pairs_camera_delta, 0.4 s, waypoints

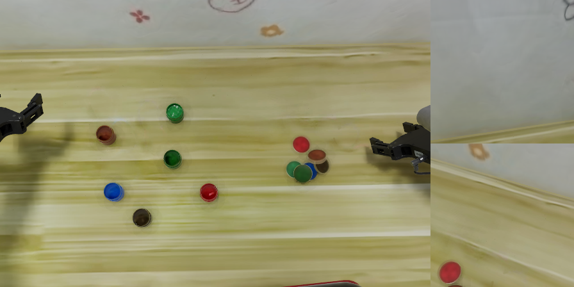R 317 -13 790, -22 -22 95, 91 -40 12, 64. L -312 -67 688, 16 -63 76, 99 15 -8, 64. Camera 863, 0 -23 -97

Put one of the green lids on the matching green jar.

R: position x=-11 y=+72 z=+5 rotation rx=-17.3 ry=+7.6 rz=-8.6
